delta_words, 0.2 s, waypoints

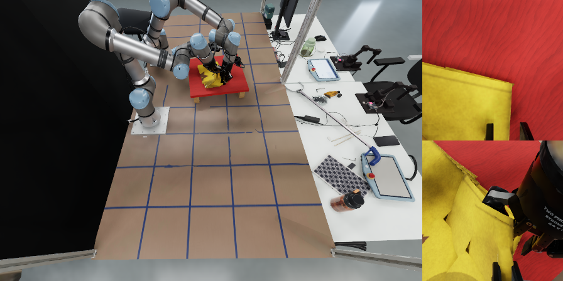R 5 756 968, 30 88 37, 86 -8 -50, 12. L 60 862 986, -18 98 -11, 56 1 -83, 25. Camera 985, -3 87 50, 100 3 0

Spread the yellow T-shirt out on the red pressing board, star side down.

R right 0 close 12 L right 1 up 3 tipaway 0 close 25
